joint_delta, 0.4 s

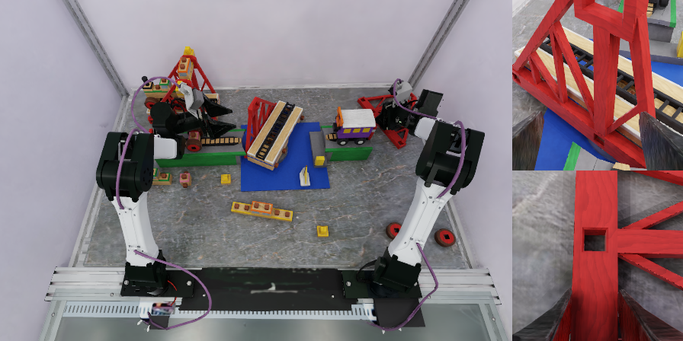R joints -21 136 93 4 -39 -27, 575 -419 21, 79 38 -49, 43 -90 -1, 28. L joints -3 123 66 74 71 -15, 464 114 165, 25 -96 9, -97 -25 0, 60. Camera -110 4 850, 49 3 -87, 1 -100 -3

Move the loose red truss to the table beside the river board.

R499470517450498500486 L500500500500500500501
